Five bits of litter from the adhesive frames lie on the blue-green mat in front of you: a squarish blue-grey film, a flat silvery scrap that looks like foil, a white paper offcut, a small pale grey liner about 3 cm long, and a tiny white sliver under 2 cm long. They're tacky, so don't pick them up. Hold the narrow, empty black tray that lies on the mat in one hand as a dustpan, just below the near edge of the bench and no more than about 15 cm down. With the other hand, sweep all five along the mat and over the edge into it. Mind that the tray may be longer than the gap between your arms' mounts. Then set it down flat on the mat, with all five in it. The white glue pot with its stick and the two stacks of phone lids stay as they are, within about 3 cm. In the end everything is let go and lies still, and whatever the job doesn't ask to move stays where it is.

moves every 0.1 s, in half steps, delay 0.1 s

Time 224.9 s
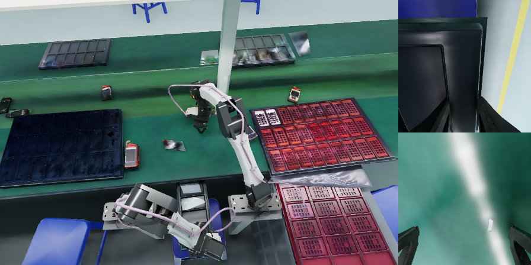C559 R504729399498598480524520595090 L496753268502600504514504401026

R500514508
R500512506
R501508504
R501506501
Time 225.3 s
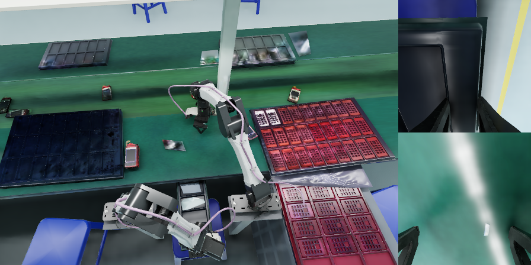C559 R503730400498598481524519595090 L497753268502600504514504401026

R503504500
R503504500
R503504500
R503504500
R503504500
R503504500
R501504499
R503504500
R501504499
R501504499
R503504500
R501504499
R501504499
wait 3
R503504492 L493500515
R504504485 L485502534
R502504473 L477502548
R499504462 L478504555
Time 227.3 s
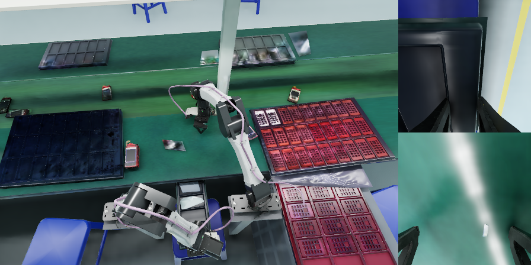C559 R503731400497598482523518596090 L494753270501600504514504401026

R498504452 L491502537
R498502443492502497500 L503502517
R495502438490502496500 L510502502
R493502432489502497500 L508504500
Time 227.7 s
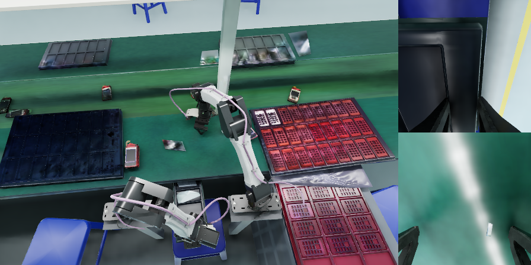C559 R504731399496599486523515596090 L491752276500600505515505401026

R490500429487502498500 L507504502
R487500426486502500500 L504502501
R484500426486500500500 L503502503
R483500425484500501500
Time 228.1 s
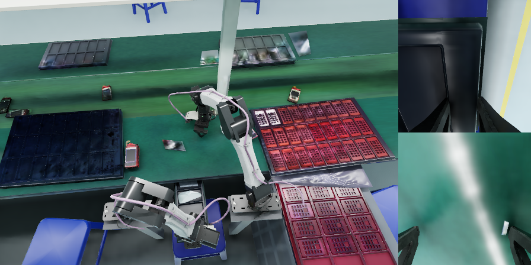C559 R504732395497599488524512596090 L492753275502600504514504401026

R483498422483500500500
R483498422483500503500
R483498419483500503500
R483500419483500503500
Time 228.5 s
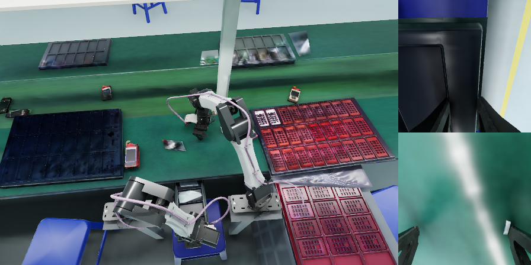C559 R503732390498599488525512596090 L493753276502600504514504401026

R482498420483500503500
R482498420483500503500
R482498420483500503500
R482498418483500503500
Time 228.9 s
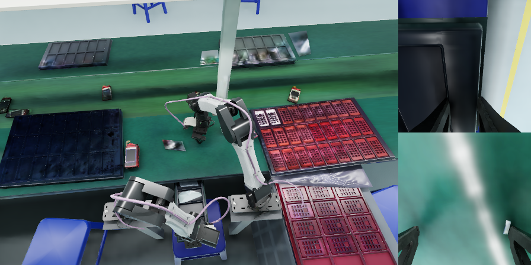C559 R502732385498599488525512596090 L492753276502600504514504401026

R483500419483500503500
R483498419483500503500
R484498421483500503500
R483498419483500503500
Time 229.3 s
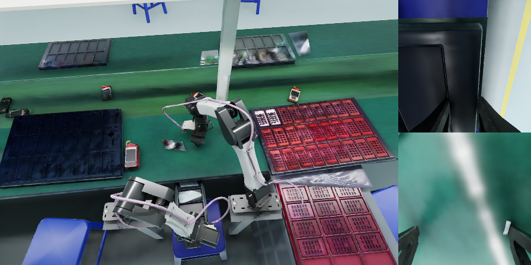C559 R500732381498599488525512596090 L492753276502600504514504401026

R483498419483500503500
R483498419482500504500
R484498418482500504500
R486498419482500504500
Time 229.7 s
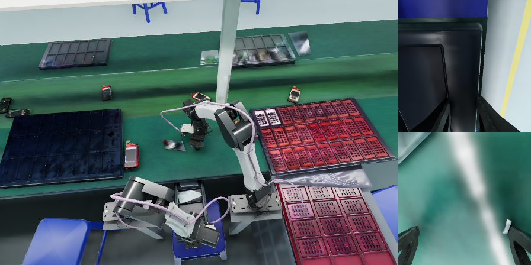C559 R499732376498599488525512596090 L492753276502600504514504401026

R486500419483500503500
R486500419483500503500
R487498418483500503500
R486498416483500503500
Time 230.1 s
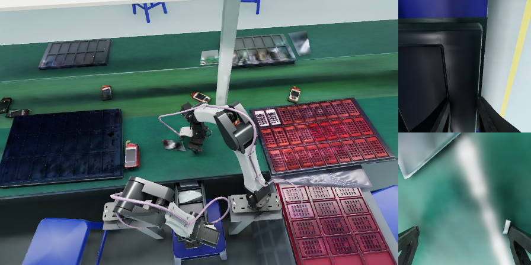C559 R498732371498599488525512596090 L492753276502600504514504401026

R487498418482500504500
R487498418482500504500
R490498429482500504500
R491498431483500503500
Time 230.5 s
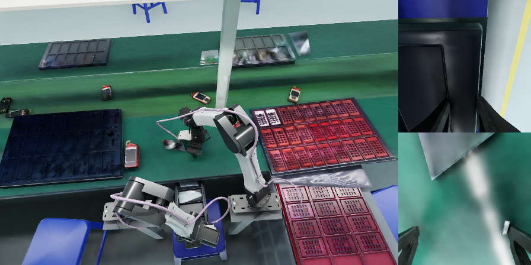C559 R496732366498599488525512596090 L492753276502600504514504401026

R493500432483500503500
R493500429483498503500
R494498433482498501500
R494498433482498501500
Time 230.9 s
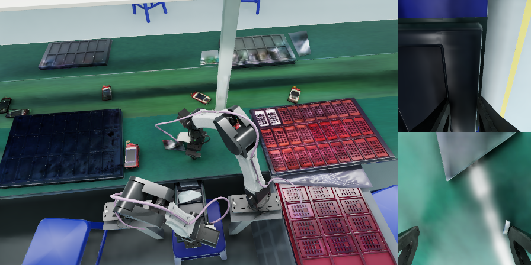C559 R495732364498599488525512596090 L492753276502600504514504401026

R494498433482498501500
R494498428482498501500
R495500432482498501500
R497498439483500503500
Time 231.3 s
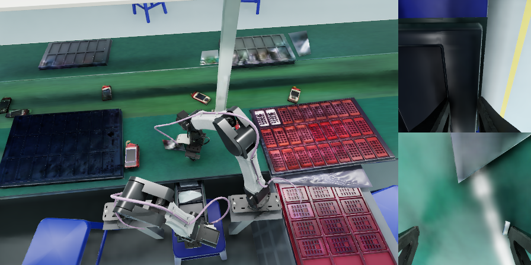C559 R495732362498599488525512596090 L492753276502600504514504401026

R498498446483500503500
R499498448483498503500
R501498446482498501500
R499498448482498501500
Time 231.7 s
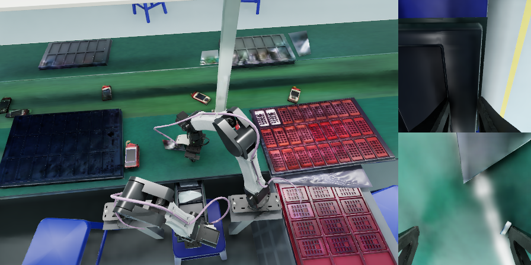C559 R494732361498599488525512596090 L492753276502600504514504401026

R499498448482498501500
R499498448483498503500
R499498448483498503500
R493498476483498503500
R489498505482500501500
R489498494483500503500
R486500477487498507500
R491504459493496507500
R494504448494496506500
